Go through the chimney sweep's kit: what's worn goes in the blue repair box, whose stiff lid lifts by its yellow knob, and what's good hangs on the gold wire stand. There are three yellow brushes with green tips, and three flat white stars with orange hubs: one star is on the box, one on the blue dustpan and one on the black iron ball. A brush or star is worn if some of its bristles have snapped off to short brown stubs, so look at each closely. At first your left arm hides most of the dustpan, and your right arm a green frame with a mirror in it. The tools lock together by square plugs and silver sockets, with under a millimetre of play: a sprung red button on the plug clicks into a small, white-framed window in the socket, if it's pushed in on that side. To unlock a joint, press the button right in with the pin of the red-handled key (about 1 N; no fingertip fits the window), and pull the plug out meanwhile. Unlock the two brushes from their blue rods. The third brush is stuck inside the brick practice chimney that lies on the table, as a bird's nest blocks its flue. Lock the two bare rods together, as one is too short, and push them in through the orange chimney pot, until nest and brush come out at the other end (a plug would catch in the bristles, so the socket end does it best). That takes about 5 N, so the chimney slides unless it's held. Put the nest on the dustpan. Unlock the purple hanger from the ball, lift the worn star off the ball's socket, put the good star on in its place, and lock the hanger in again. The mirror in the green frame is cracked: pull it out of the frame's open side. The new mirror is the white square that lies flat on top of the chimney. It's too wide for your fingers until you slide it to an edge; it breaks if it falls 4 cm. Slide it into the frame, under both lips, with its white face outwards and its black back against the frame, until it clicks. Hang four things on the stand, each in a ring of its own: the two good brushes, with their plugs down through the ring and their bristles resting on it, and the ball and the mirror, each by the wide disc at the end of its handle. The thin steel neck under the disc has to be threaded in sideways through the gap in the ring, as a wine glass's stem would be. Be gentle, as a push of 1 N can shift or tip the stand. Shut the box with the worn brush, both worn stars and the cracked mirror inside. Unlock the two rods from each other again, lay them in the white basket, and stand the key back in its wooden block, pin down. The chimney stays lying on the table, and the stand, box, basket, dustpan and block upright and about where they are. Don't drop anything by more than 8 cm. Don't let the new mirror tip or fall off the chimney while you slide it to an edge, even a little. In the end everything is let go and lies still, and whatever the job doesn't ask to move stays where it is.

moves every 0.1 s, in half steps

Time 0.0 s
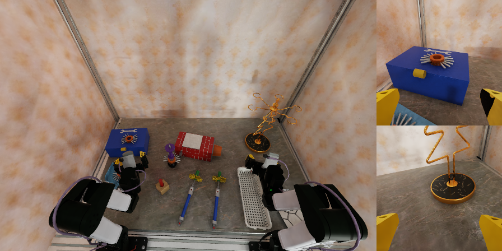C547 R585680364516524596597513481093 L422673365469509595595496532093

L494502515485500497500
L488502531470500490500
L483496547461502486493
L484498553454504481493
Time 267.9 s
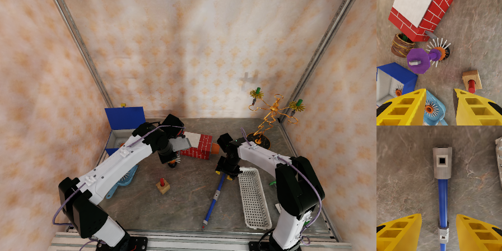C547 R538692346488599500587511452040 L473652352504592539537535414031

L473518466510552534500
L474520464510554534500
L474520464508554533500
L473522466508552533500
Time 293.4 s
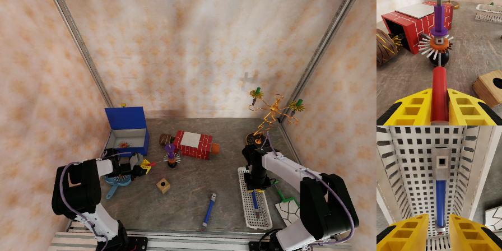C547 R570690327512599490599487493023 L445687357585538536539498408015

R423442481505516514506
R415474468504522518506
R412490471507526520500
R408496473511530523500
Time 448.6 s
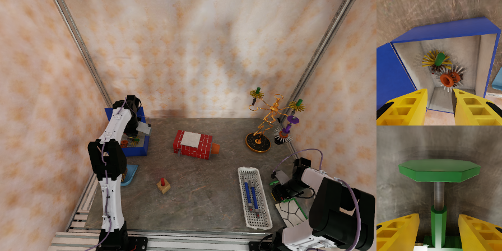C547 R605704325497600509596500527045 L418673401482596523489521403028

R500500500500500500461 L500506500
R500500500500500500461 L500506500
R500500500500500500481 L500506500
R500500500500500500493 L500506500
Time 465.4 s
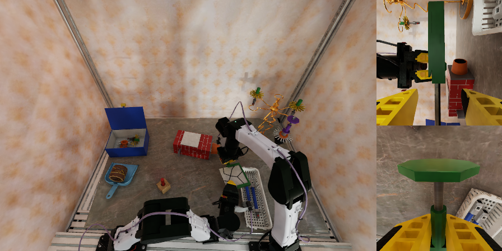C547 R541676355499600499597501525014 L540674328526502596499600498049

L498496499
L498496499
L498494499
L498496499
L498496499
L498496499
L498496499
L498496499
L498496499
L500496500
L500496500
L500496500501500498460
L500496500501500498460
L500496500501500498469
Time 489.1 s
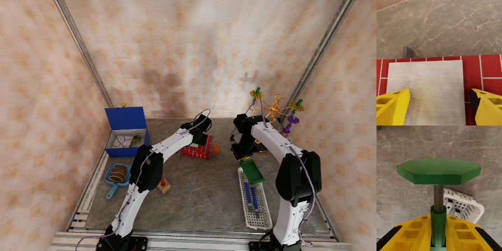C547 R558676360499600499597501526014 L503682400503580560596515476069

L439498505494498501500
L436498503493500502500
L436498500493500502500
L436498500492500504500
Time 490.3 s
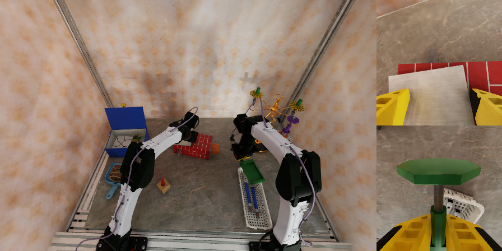C547 R558676360499600499597501526014 L491682405504579561596514476069

L448500489490500503500
L454500489489500505500
L461500486491500506500
L467498484490500503500
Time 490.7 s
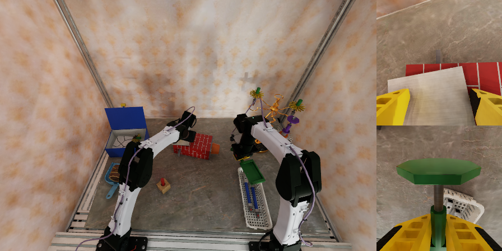C547 R558676360499600499597501526014 L488682406504579561596514476069

L470498483490498503500
L470500483490498503500
L470498483490498503500
L473498483492498504500
L481498486493500502500
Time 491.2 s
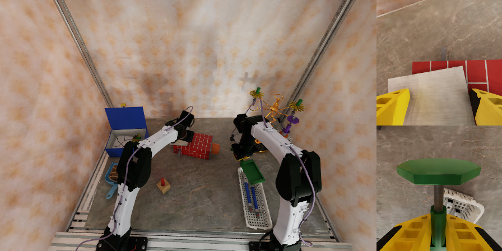C547 R558676360499600499597501526014 L485682405503580559596514477069

L492498487
L500498490
L505498494
L505498496
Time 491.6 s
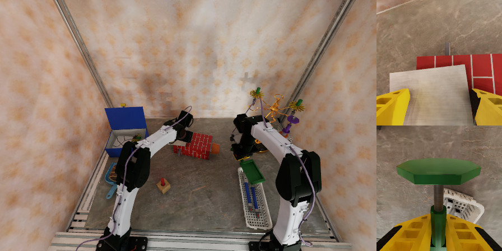C547 R558676360499600499597501526014 L484682404502582558596515477069

L507498498
L506498499
L506498499
L506498499
L506498499
L506498499
L506498499
L503498500
hold
L502498501500500500514
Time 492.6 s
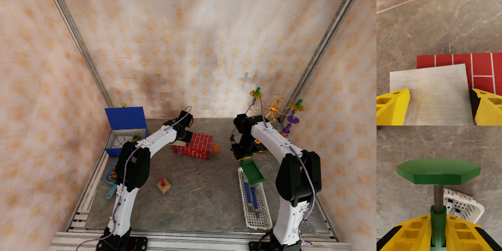C547 R558676360499600499597501526014 L484682404501582558596515476072

L503498502500500500514
L503498502500500500508
L504500505
L504500505
L504500505
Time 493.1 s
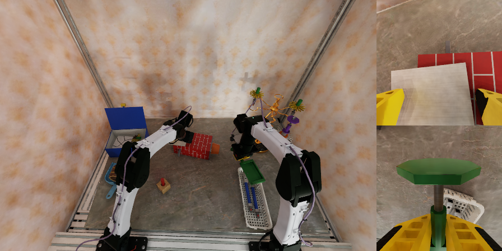C547 R558676360499600499597501526014 L483682403501582557596515476082

L509456501
L516414499
L510414500516510505500
L504442495526520512500
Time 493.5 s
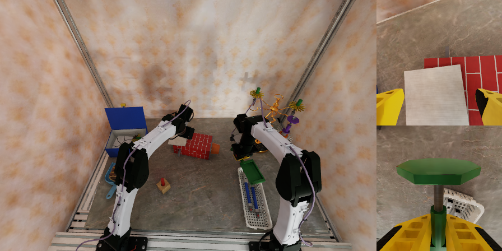C547 R558676360499600499597501526014 L484674402502583556595516473082

L489480482532528521500
L485466497543532522500
L488440513557534517495
L492422524565536516495
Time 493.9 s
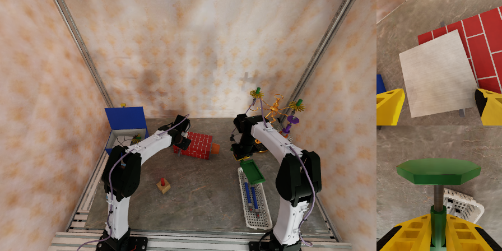C547 R558676360499600499597501526014 L479679393502580560586530458080

L491426523565536516494
L491426526565536516500
L490424525565534516500
L492420521567536514500
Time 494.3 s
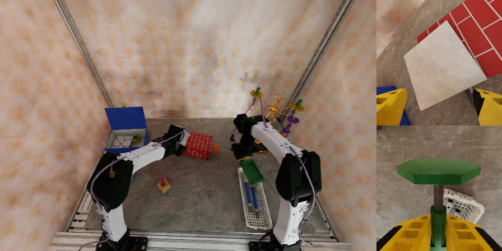C547 R558676360499600499597501526014 L476679389507570571571546447076

L489418522567536514500
L487416521566536511500
L490420517566538511494
L493424512565540510494
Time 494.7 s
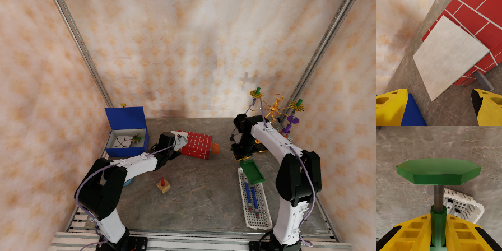C547 R558676360499600499597501526014 L471679387514559580554563444072

L496428509565540510494
L497430508565542510500
L496430505565542510500
L496430502567542510500
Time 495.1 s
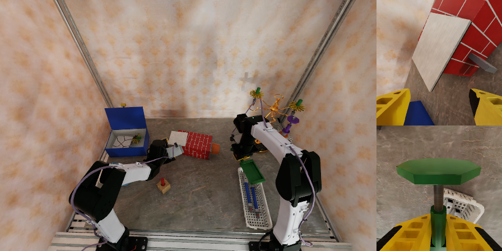C547 R558676360499600499597501526014 L468683384525549584536576445068

L496428499567544510500
L498430496569544511500
L498436493568546512494
L498446489564546514494
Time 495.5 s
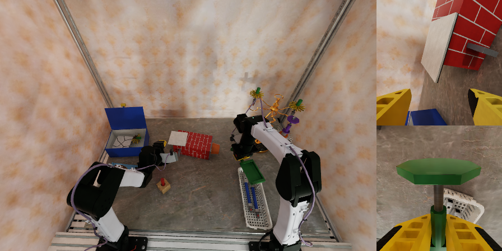C547 R558676360499600499597501526014 L464681382538535586519588456064

L497460483561546518495
L497466480559546518500
L501468481559546518500
L503468485559544518500
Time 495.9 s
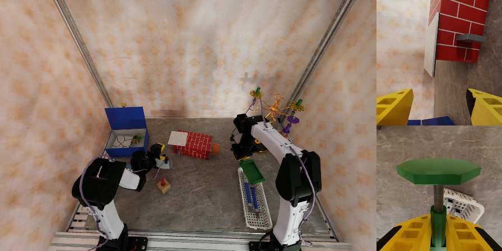C547 R558676360499600499597501526014 L461683380552525582503595469061

L514468498549534511500
L521470505538524505500
L523468512530514500500
L519462521527508497500
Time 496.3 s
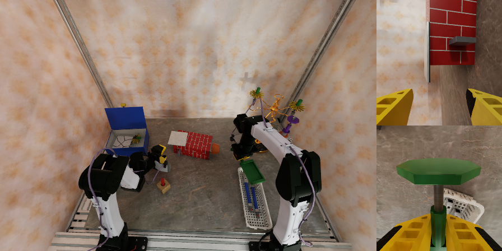C547 R558676360499600499597501526014 L462685380559521578495597477061

L516462526525506496500
L516464526522504497500
L518470523521504495500
L517474520520504497500
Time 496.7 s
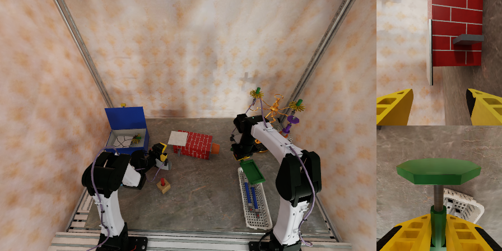C547 R558676360499600499597501526014 L463685382560519578495598479061

L514474518518502496500
L509470514518502496500
L509466511520502497500
L507466510518502496500
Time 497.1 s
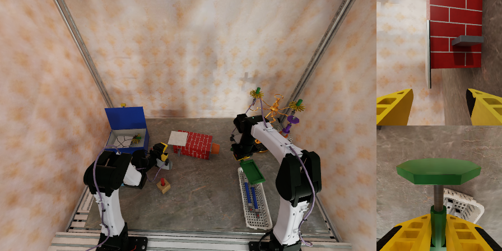C547 R558676360499600499597501526014 L464686383560519578495598480061

L507466510518502496500
L507468510518502496500
L507470508518502496500
L506474505515502496500
L503476502512500497500
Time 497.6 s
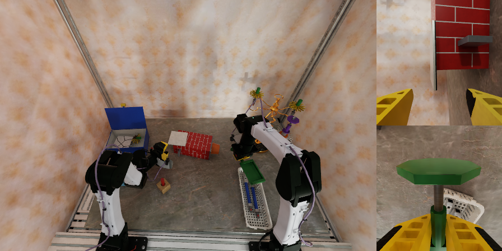C547 R558676360499600499597501526014 L465684384561515578495599485061

L502480501508500499500
L502488501
L500496500
hold
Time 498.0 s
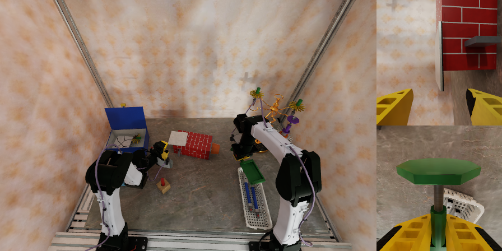C547 R558676360499600499597501526014 L465682384561512578496599488061

hold
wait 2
L503500512501500498500
L508502523505500496500
L512504531508500496500
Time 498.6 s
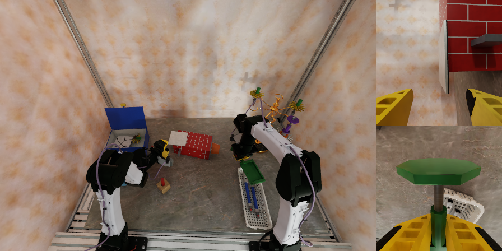C547 R558676360499600499597501526014 L466681387561509579496600491061

L514514532505500496500
L512512528504498495500
L509508529504498495500
L505506524504496495500
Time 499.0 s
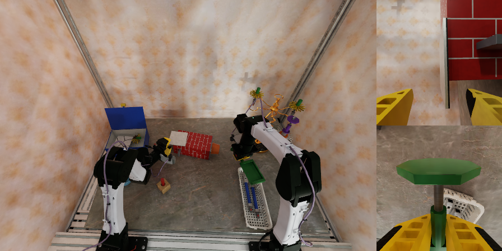C547 R558676360499600499597501526014 L469681391563506578497600495061

L500508517
L499510514501496496500
L500512517
L500512520501496496500
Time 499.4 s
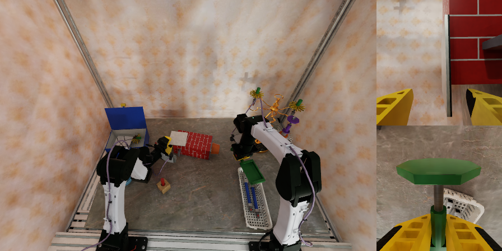C547 R558676360499600499597501526014 L470681393563503578498600498061

L503512520
L499512514
L499512509498494496500
L494514505497494498500
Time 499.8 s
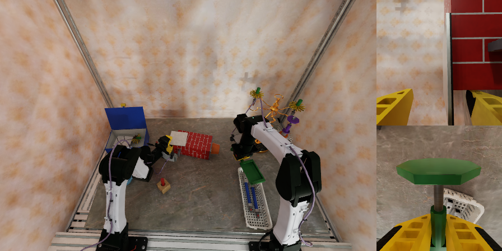C547 R558676360499600499597501526014 L471681395564501577499600499061

L494514505497494498500
L491514506497494498500
L491514506496494499500
L491512506496494499500
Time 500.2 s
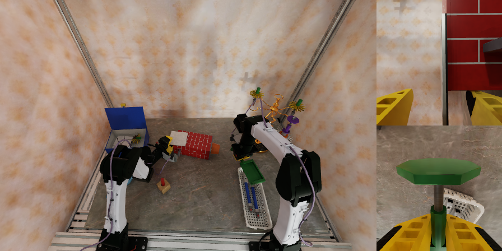C547 R558676360499600499597501526014 L471682395563502578499600499061

L494506505497494498500
L495504504
L496504502
hold
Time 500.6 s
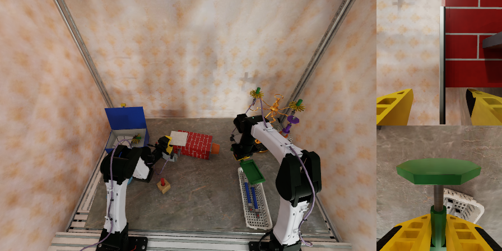C547 R558676360499600499597501526014 L470683395561502579500600497061

hold
hold
L500500500502502501460
L500500500502502501460
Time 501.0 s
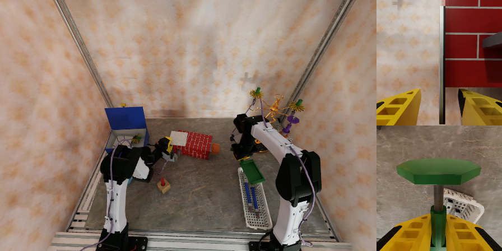C547 R558676360499600499597501526014 L470683395561502579500600497032

L500500500502502501460
L501498498502502501478
L501496498502502501491
hold
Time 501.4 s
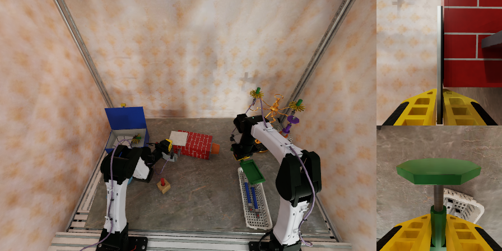C547 R558676360499600499597501526014 L470683395561502579500600497005

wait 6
L503468500507500500496
L503436500514500498496
L506408492520500497496
L509382487525498496496
L528384466522494497496
L543406445512490497496
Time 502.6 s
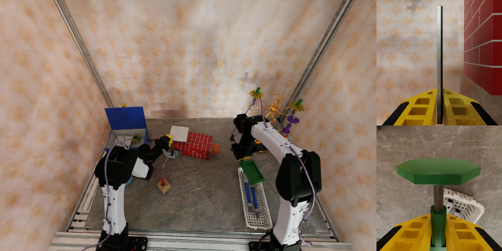C547 R558676360499600499597501526014 L473670393562495578501600506005

L550434432504488498496
L526458454501486498496
L517470460501480498496
L517480456498476499496
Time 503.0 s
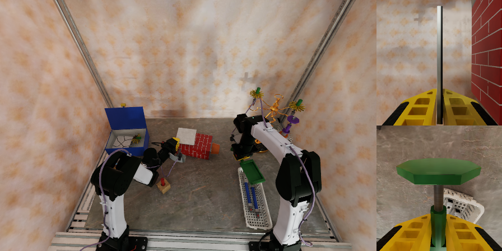C547 R558676360499600499597501526014 L482667384561495579501600505005

L525482442498474499496
L521472454504480498496
L516468457505478496496
L513472455505474496496
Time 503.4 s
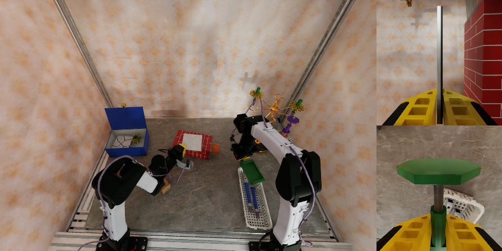C547 R558676360499600499597501526014 L490668375558499582499600502005

L521472441504472495496
L517468453505480496496
L512468457506478495496
L506470458505472494496
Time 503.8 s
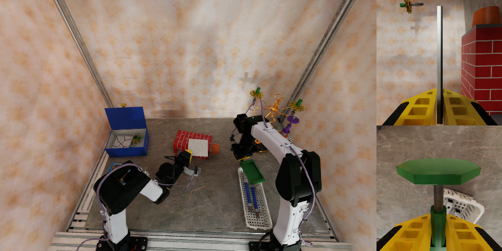C547 R558676360499600499597501526014 L498668367554500584498600502005

L516474445504470495496
L513472452504478495496
L506470458505476494496
L505472459503472492496
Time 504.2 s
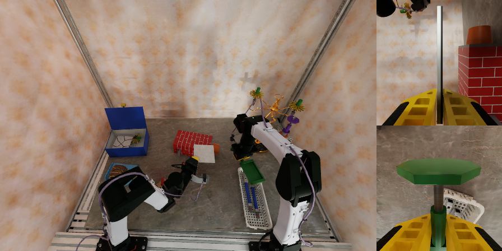C547 R558676360499600499597501526014 L505668357549501587497600501005

L516474447502472494496
L515472456502480494496
L514470463503476492496
L516468465503472490496
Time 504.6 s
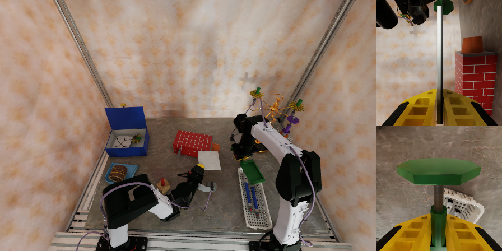C547 R558676360499600499597501526014 L511668348545502589496600500005

L529468454503472490496
L523480462500480493496
L518498466497476498496
L517514463496474499496
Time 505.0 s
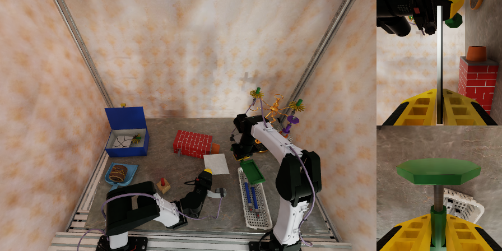C547 R558676360499600499597501526014 L518665340540499592499600502005

L531518451496472499496
L541526441496478499496
L538532448494476498496
L528536461494474498496
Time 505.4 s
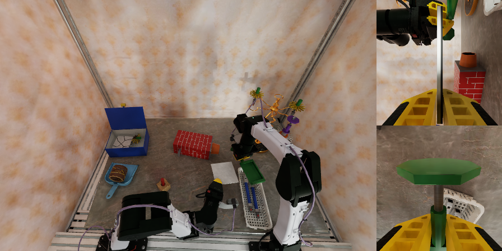C547 R558676360499600499597501526014 L528669330535500594498600500005

L512528477495476496496
L514522491497482498496
L516516502498484496496
L524512505498488496496
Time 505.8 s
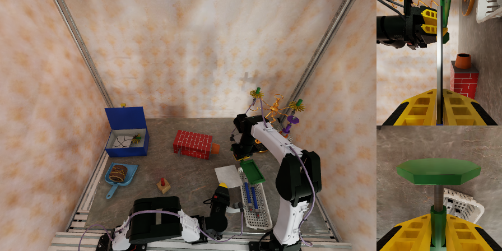C547 R558676360499600499597501526014 L533672327530501595498600500005

L521512505497490498496
L516512505498492499496
L514510505498494499496
L511512505497494500496
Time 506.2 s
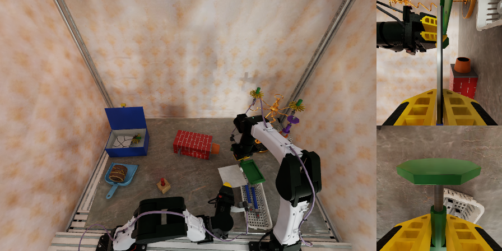C547 R558676360499600499597501526014 L536672328529501596499600500005

L509510504497494500496
L512510507498494499496
L512512507498494499496
L505514506497494500496
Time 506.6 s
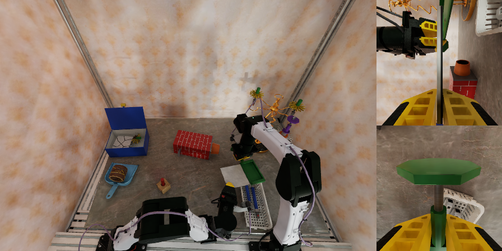C547 R558676360499600499597501526014 L539673328529501596499600500005

L499510504
L496506502
L496504502
L496502502498494496496
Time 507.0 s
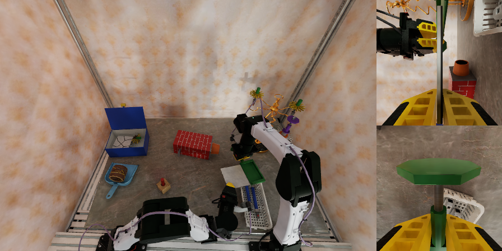C547 R558676360499600499597501526014 L539673328528501596498600499005

L496502502500494497496
L496502502
L496504502
L497504500
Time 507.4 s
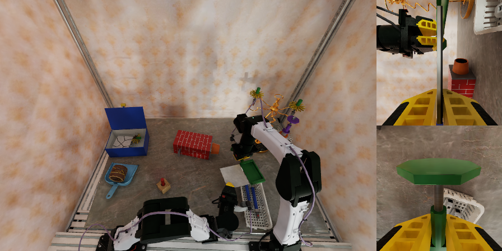C547 R558676360499600499597501526014 L539674329526501596499600499005

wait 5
R497504498497500500490
R494506498
R494506498
R495506496
R497506498
R497506498
R497506498
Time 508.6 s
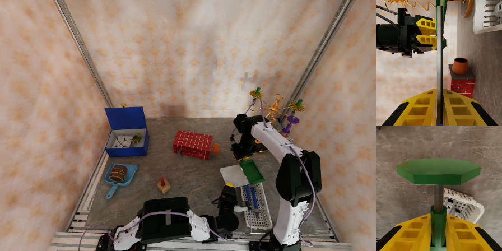C547 R558676360499600499597501526014 L539674329526501597499600499005

R497506498
R497506498
R498506499
R498504499
